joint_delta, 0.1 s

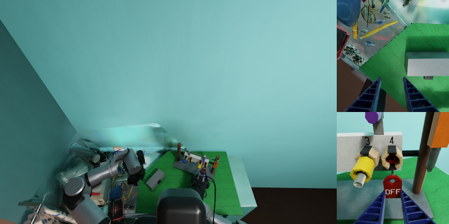R joints -21 -33 54 -116 47 87 -4, 443 -217 151, 91 -35 -22, -36 -93 1, 27. L joints -80 76 -63 -114 95 88 -21, 339 215 222, 2 3 -100, 78 -63 0, 40. Camera -65 0 1267, 71 3 -71, 2 -100 -2

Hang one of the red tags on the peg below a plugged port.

R497499498510500492508473 L500500500500500500500501
